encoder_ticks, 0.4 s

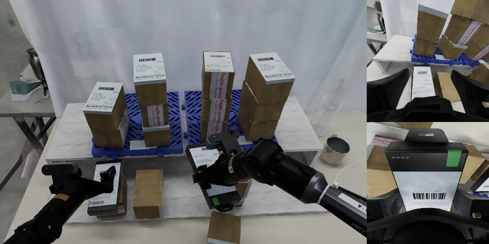R joints 29 74 -64 -7 55 32, 248 -89 247, 40 28 -87, -29 94 16, 76. L joints -16 51 -20 -38 -3 23, 283 231 226, 89 -21 -40, -12 -97 23, 98. Camera -131 0 828, 71 -1 -71, -2 -100 0
2375,2894,1314,1971,2678,2411,76,1871,2630,1817,1618,2008,2307,98

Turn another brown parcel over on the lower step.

2244,2756,1423,2041,2621,2255,60,1756,2686,1824,1431,1892,2444,100
